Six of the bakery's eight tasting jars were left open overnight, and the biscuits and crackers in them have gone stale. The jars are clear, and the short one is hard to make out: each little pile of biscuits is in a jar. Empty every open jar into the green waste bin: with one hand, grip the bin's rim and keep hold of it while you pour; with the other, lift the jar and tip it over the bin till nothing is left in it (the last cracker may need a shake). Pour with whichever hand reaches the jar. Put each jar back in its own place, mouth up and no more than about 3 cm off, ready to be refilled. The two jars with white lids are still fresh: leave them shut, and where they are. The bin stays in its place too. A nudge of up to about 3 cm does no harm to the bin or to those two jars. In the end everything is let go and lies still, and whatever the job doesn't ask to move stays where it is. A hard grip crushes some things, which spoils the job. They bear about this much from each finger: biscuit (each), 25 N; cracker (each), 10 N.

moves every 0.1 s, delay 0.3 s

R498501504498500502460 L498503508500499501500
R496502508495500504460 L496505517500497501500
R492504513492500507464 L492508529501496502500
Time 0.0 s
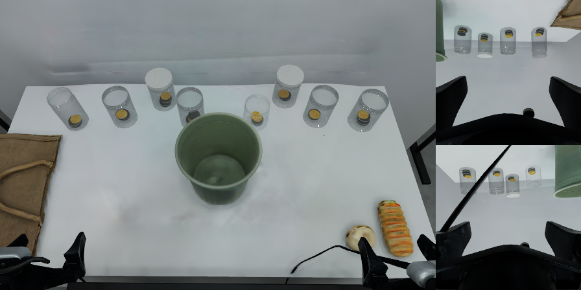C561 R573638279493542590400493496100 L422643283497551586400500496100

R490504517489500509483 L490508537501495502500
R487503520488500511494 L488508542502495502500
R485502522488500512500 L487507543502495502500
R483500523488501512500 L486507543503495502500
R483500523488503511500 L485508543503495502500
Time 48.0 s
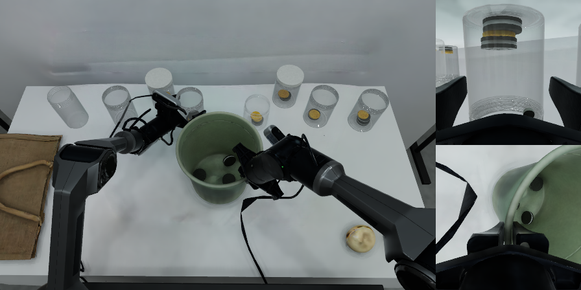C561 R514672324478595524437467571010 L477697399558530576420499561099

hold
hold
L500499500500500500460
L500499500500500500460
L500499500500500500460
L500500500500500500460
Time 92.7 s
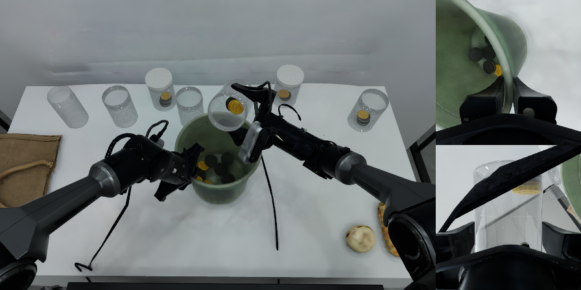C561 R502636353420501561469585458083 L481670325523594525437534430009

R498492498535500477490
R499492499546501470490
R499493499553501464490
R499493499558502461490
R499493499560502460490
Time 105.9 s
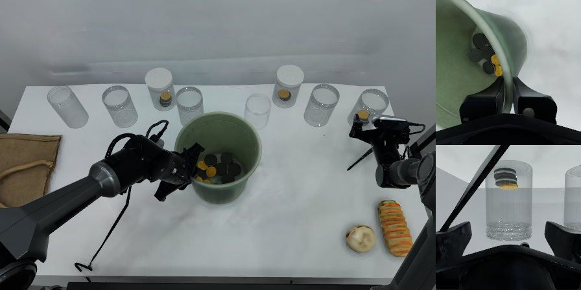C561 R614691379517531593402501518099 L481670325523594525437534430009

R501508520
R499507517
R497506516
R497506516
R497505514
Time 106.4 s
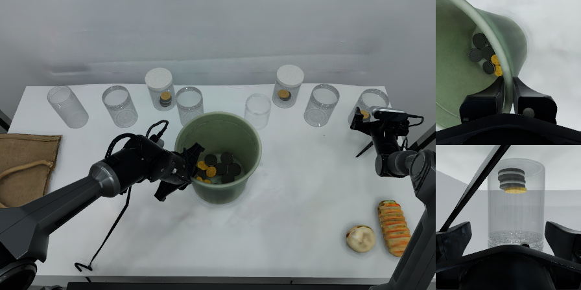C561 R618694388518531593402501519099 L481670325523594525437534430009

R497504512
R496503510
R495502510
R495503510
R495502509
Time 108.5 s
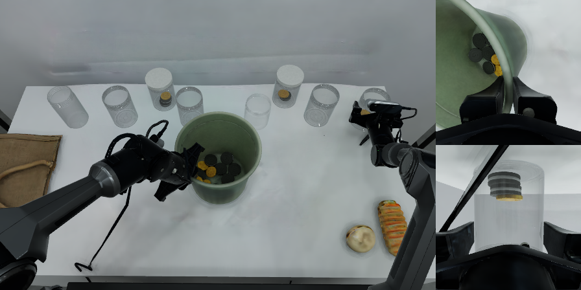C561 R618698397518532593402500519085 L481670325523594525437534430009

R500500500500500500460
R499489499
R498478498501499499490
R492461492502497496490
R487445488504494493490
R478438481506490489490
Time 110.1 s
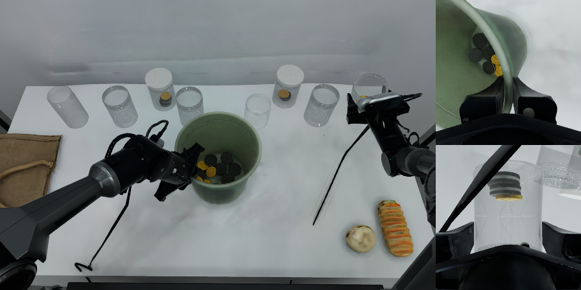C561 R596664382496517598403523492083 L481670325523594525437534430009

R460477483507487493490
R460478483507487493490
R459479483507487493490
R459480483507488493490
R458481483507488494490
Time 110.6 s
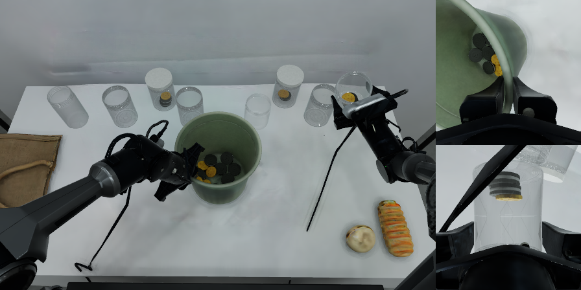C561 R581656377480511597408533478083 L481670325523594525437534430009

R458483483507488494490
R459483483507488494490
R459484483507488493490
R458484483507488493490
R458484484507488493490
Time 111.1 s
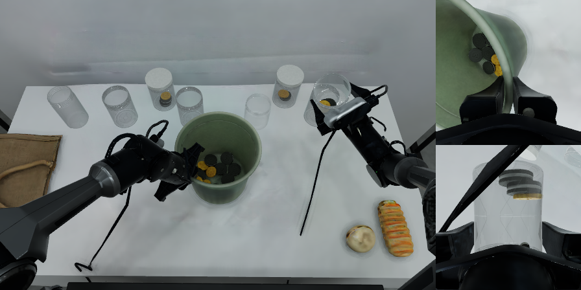C561 R564650372465507593416542465083 L481670325523594525437534430009

R458485483507488494490
R459486483507489494490
R459486483507489494490
R459486483507489494490
R459487484507489494490
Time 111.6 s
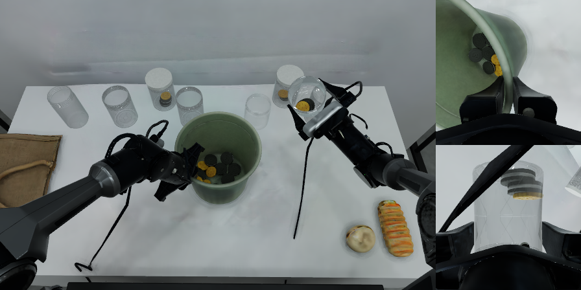C561 R547645367450504587427552456083 L481670325523594525437534430009

R459487485508489494490
R460486486508490494490
R460485487509490494490
R460485487509490494490
R460485488510490493490
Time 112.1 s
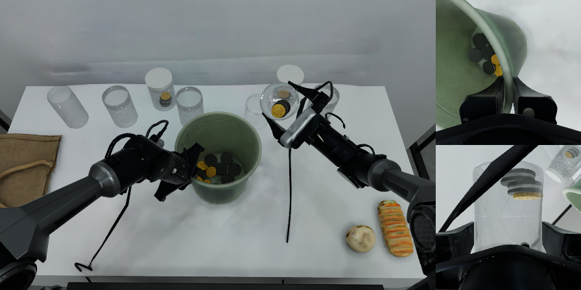C561 R530642361437502578439560449083 L481670325523594525437534430009

R463486489510491492490
R474489492507494494490
R479492493508495494490
R481493494508496494490
R481493494509496493490
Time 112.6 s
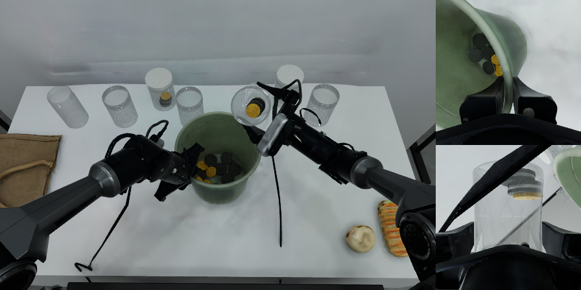C561 R513637356426500568452571448083 L481670325523594525437534430009

R483494495508496494490
R489496498506497496490
R492497499507498495490
R492498499508499494490
R491497498509499493490
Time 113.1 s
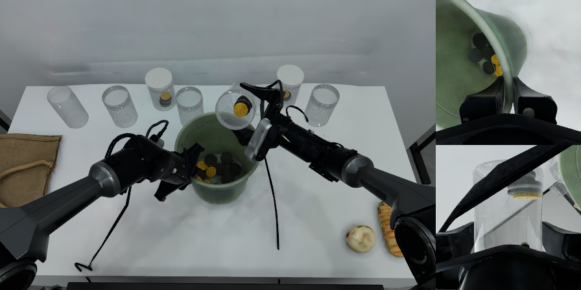C561 R506635353422500563461579452083 L481670325523594525437534430009

R491497498510499493490
R493497499508499495490
R494498500512499492490
R495498500516500489490
R496498500526500482490
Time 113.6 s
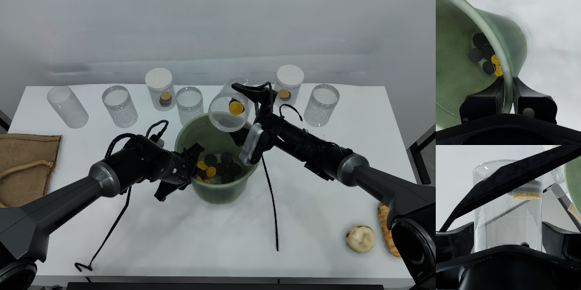C561 R502635352420500560469586459083 L481670325523594525437534430009

R498498500534501476490
R499498501544502469490
R500498501552502464490
R500498501557502461490
R500497501558502460490
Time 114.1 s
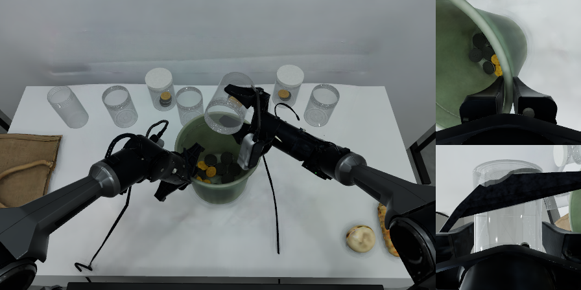C561 R501635352419499559490599487083 L481670325523594525437534430009

R500497501555502462490
R500497501552502465490
R500497501534502477490
R500496500518501488490
R500496500506501497490
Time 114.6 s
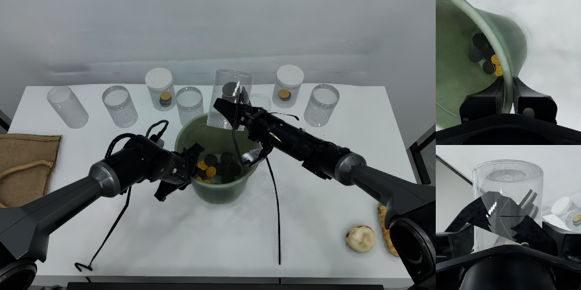C561 R500635352418500558540573556083 L481670325523594525437534430009

R501497501
R501496501
R501496501
R501497501
R501497500
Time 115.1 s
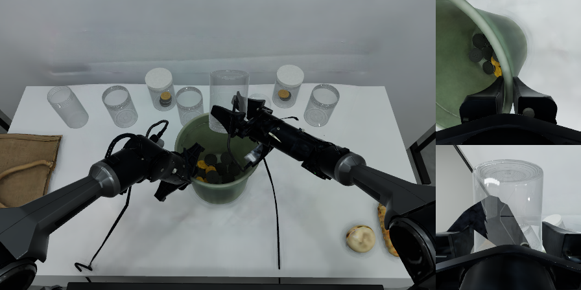C561 R500635351418500557549552570083 L481670325523594525437534430009

R500498500
hold
hold
hold
hold
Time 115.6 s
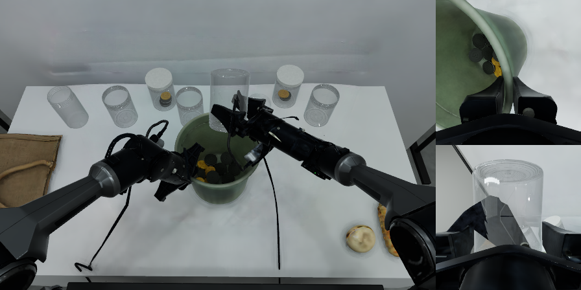C561 R500635352419500558549552570083 L481670325523594525437534430009

R500500500485499510490
R500500500470498521490
R500500500454498532490
R500499500446498538490
R500499500442497541490
R501500500440497542490
R504501501452499534490
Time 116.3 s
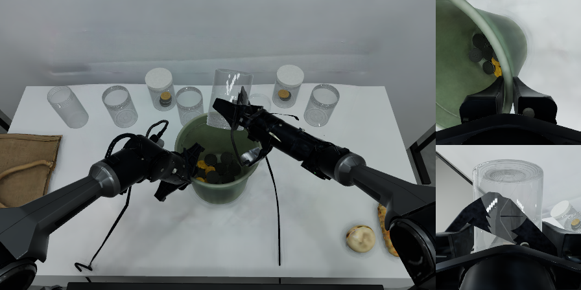C561 R500634352419499558534581548083 L481670325523594525437534430009

R506501502465500525490
R517504505475502519490
R527507508478505517490
R537509510481508516490
R542510511484509515490
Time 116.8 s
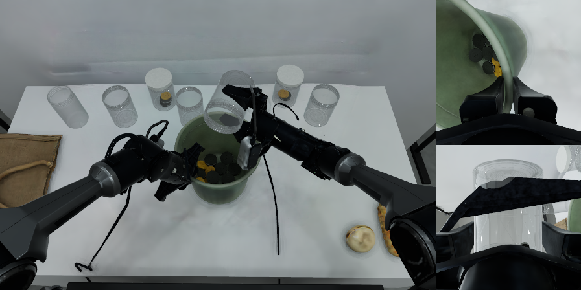C561 R501634352420499559489599487083 L481670325523594525437534430009

R544509511487510513490
R544509511489510512490
R544509510491511511490
R544509510492511511490
R544509510492511511490
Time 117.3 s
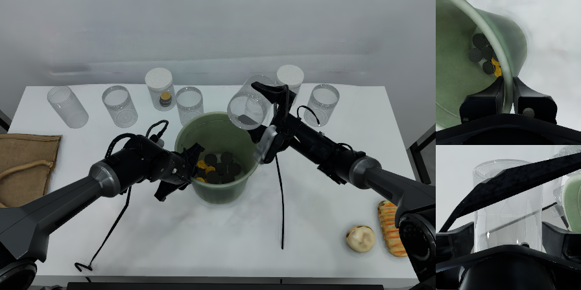C561 R514637356427499568470590469083 L481670325523594525437534430009

R544509511492511511490
R544510511492511511490
R544512511492511511490
R544514511492511511490
R543516511492511511490
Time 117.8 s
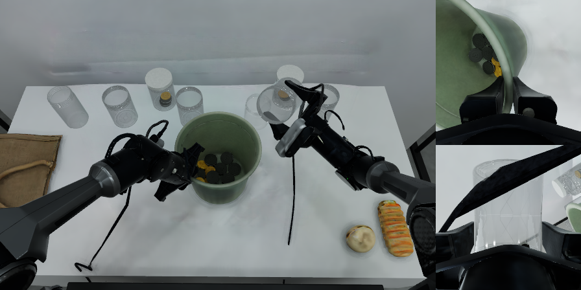C561 R533640361440499580452581466083 L481670325523594525437534430009

R543517512492511511490
R543518512493511511490
R543518512493511511490
R543518512493511511490
R543518512493512512490
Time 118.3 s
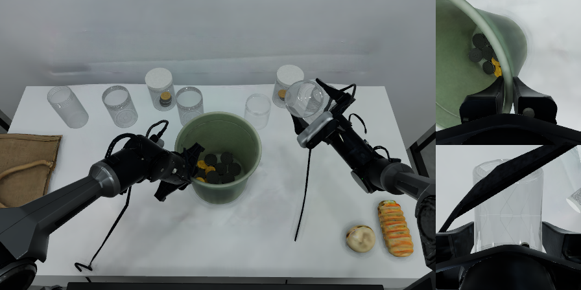C561 R550644366454499589437571469083 L481670325523594525437534430009

R543517513494512512490
R543516514494512511490
R543515514494512511490
R542517515494512511490
R542520515494512511490
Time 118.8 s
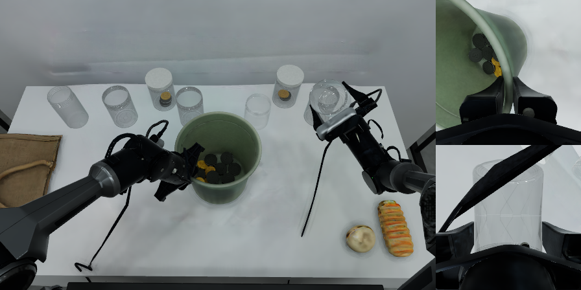C561 R567651370470502595424560474083 L481670325523594525437534430009

R542522516493512511490
R542523516493512511490
R541524517493512512490
R541525517493512512490
R539526517493512512490
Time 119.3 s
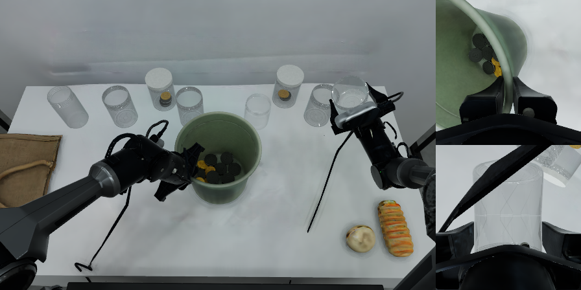C561 R583656376485506599413547484083 L481670325523594525437534430009

R538527518493512512490
R536529519493512513490
R535530519493511514490
R534531519494511514490
R532533519494510514490
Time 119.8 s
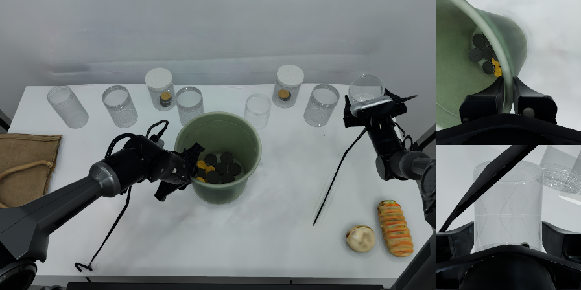C561 R597665383500513599406533496083 L481670325523594525437534430009

R530534519494510514490
R528536519494509514490
R525538518494508513490
R522537515495507512490
R516529510496506509490
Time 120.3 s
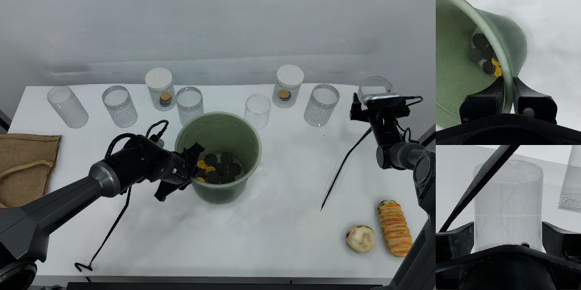C561 R608676390510521597402518506083 L481670325523594525437534430009

R513525506497505507490
R510522504498503505490
R508521504499502504490
R508520503499502503490
R507515501499502502490
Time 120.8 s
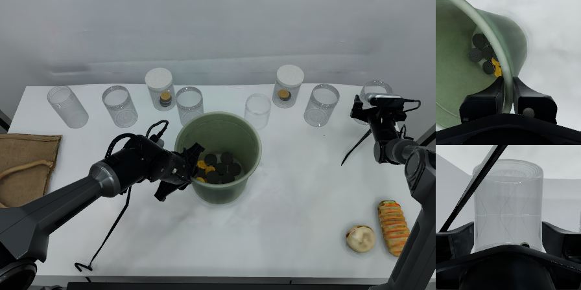C561 R615689396516529594401504515083 L481670325523594525437534430009

R506512500
R506511500
R505511500
R505512500500501501490
R505512500
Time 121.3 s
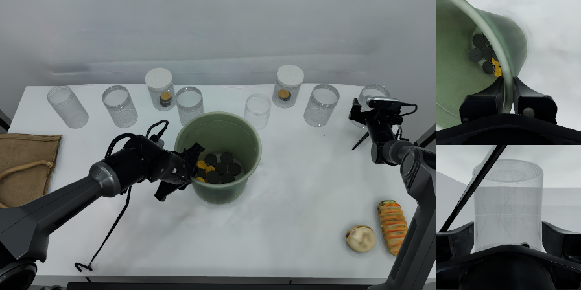C561 R616694397517531594401502517083 L481670325523594525437534430009

R505508500
R504504500
R504502500
R504502499
R504502499
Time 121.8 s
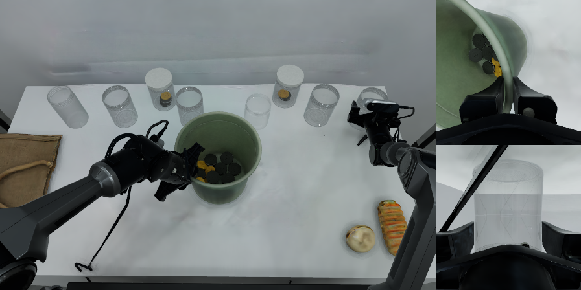C561 R616698397517532593402501518083 L481670325523594525437534430009

R504502499
R503502499
R502501499
R501501500
R501501500
hold
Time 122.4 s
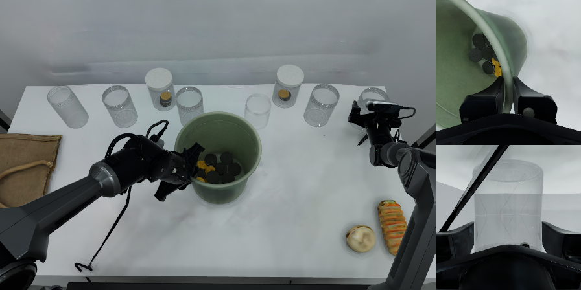C561 R617698397517531593402501518083 L481670325523594525437534430009

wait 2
R500501500500500501518 L500500500500500500540
R499501500500500501518 L500500500500500500540
R499501500500500500515 L500500500500500500532
L500500500500500500512
hold
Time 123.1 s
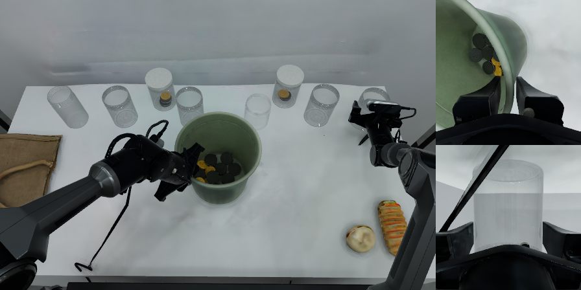C561 R618698397518531593402500518085 L481670325523594525437534430018

hold
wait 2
R498497493 L498493498
R497495487 L496485496
R496490478 L493475493
R497484473 L491469490
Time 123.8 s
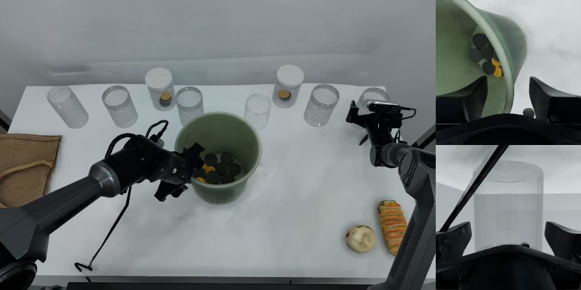C561 R618698397518531593402500519099 L481670325523594525437534430050

R497474467 L487466486
R497467463 L484466482
R497463467 L484475483
R497465474 L487484486
R497470481 L490492489
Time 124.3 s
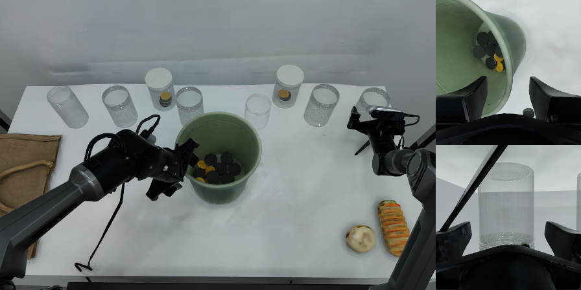C561 R615694387517532593402499519099 L478660322524594526437535430050

R498477484 L492496491
R498483487 L493499491
R499487489 L493501492
R500490490 L493502492
R500492491 L494502493
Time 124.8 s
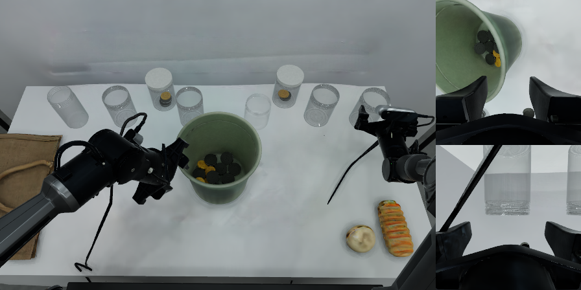C561 R614681379518529594402500518099 L474653318524593527438536430050

R500494492 L494503493
R500495492 L494503493
R500494492 L494503493
R500495493 L495502494
R500498494 L496503495
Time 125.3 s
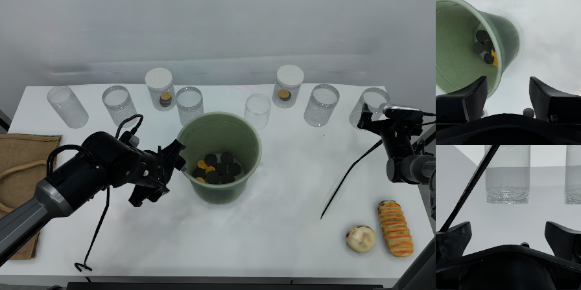C561 R614676377518529594402501518099 L473652317524593527438536430050

R500501495 L497503496
R501502495 L497504496
R501502496 L497504496
R501502496 L498503497
R500501497 L498502498
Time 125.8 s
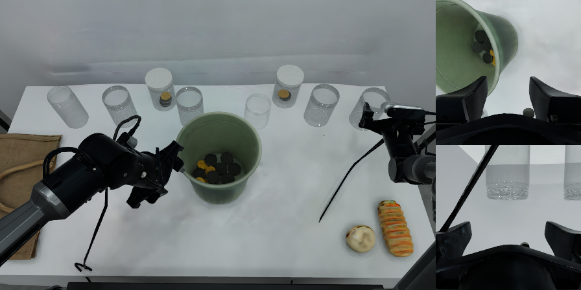C561 R614674376518529594402501518099 L472652316524593527438536430050

R500501498 L499501499
hold
hold
hold
hold
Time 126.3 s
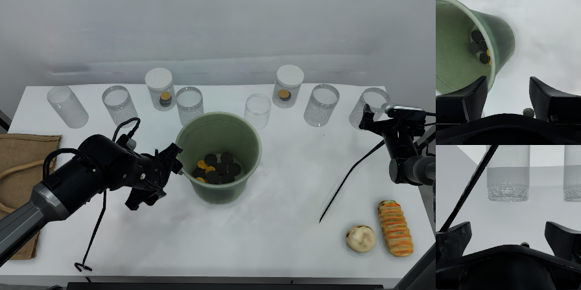C561 R614674375518530594402500518099 L471653315523594525438534430050

hold
hold
hold
hold
hold
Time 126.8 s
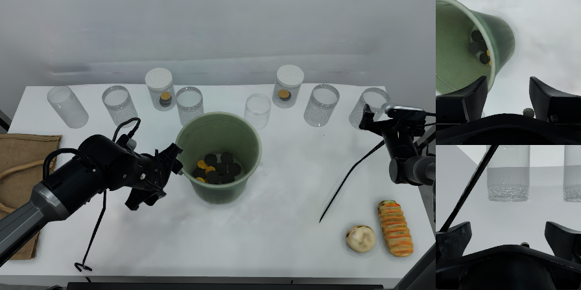C561 R614674375518531594402500518099 L471653315523594525438534430050

hold
hold
hold
hold
hold
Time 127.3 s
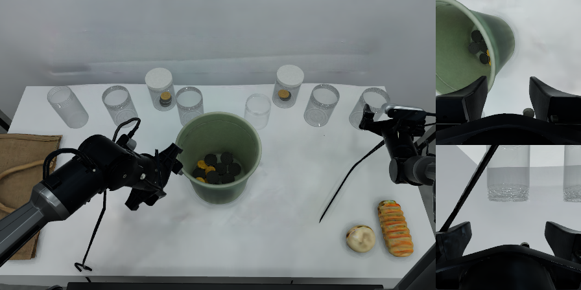C561 R614674375518531594402500518099 L471653315523594525438534430050

done
